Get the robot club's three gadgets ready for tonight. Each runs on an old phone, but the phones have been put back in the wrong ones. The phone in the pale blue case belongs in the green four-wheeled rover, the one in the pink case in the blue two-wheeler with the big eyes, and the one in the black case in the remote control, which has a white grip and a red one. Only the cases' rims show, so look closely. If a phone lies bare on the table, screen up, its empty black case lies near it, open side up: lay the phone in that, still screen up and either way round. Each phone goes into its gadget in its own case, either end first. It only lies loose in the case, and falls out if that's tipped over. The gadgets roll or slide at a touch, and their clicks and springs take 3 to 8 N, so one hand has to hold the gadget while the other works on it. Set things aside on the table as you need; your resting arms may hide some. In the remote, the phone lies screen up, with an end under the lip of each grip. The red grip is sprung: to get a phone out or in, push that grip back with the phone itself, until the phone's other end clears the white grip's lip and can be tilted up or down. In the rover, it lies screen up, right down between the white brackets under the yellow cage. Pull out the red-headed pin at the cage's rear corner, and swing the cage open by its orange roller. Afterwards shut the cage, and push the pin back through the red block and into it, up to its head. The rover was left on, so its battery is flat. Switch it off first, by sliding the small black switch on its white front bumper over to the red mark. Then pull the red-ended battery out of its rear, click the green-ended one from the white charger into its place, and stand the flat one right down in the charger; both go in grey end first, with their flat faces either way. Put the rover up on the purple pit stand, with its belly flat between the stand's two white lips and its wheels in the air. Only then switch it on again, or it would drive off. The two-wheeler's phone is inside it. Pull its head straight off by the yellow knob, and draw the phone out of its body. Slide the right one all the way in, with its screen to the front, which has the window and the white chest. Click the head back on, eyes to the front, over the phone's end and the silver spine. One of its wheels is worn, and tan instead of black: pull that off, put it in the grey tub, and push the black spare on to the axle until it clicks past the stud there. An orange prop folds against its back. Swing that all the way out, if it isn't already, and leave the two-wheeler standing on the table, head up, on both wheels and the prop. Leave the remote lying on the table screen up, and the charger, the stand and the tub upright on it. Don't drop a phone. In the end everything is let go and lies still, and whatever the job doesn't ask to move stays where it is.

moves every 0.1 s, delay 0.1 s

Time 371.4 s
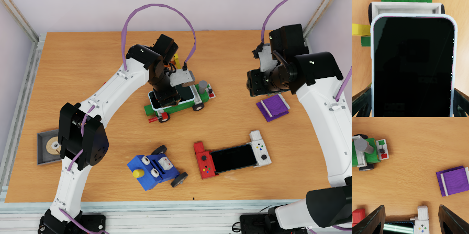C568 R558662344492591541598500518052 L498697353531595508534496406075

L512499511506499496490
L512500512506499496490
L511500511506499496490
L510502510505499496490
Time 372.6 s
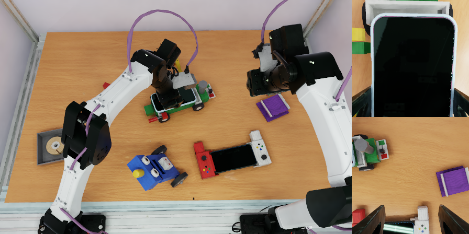C568 R558662344492591541598500518052 L500702354531595509535497406075

L508494508505499496490
L507493507505500496490
L506492507504500497490
L504492505503500497490
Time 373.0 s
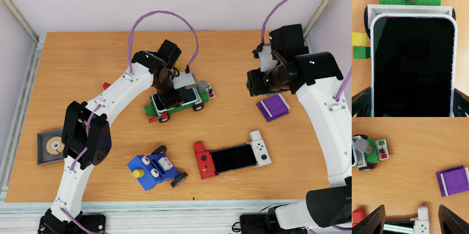C568 R558662344492591541598500518052 L501703355533594511535499406075

L503491503503500498490
L502492502
L501492501
L500493499
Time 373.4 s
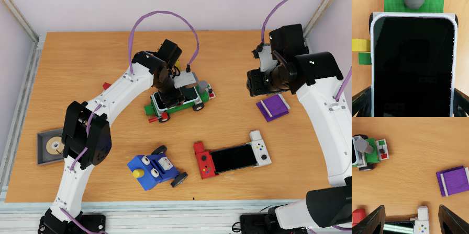C568 R558662344492591541598500518052 L502703356534593513535500406075

L499493499
L499494499
L499494499
L499494499
L500496499
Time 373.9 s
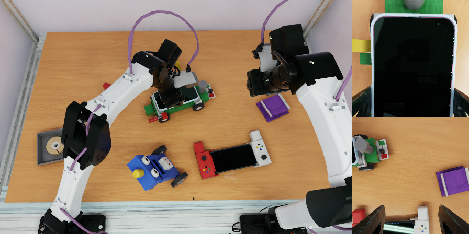C568 R558662344492591541598500518052 L502701356534593513535501406075

hold
hold
L500503499
L500502499
